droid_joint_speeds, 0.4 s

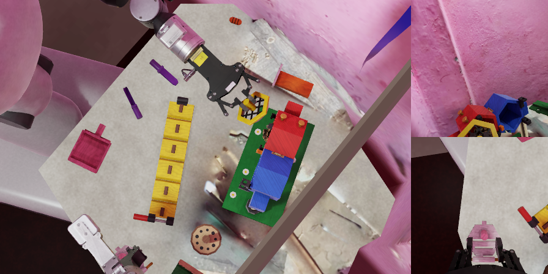R joints 92 62 -117 -97 8 -28 70, 306 -268 62, -29 18 -94, 53 85 0, 36. L joints 15 12 13 -117 6 7 -13, 454 79 198, 89 -46 -2, -45 -86 -22, 13. Camera 459 -202 1343, -5 17 -98, 96 29 0

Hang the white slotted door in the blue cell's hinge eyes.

[0.00, 0.00, 0.00, 0.00, 0.00, 0.00, 0.00, 0.49, -0.03, 0.10, 0.03, 0.06, 0.21, -0.15, -0.03, 1.00]
